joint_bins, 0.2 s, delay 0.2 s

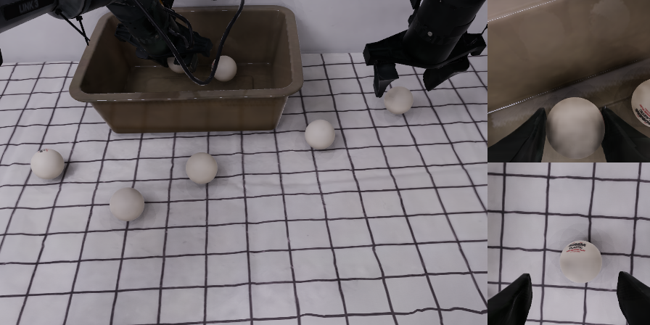R joints 6 121 -89 0 43 -1, 484 -238 64, 30 4 -95, 12 -99 0, 62. L joints -21 147 -129 -3 42 1, 589 81 38, 49 -18 -85, -34 -94 0, 39. Camera -16 -33 443, 69 2 -73, 0 -100 -3

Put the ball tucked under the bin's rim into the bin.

128 128 128 128 128 128 159 128 128 128 128 128 128 88
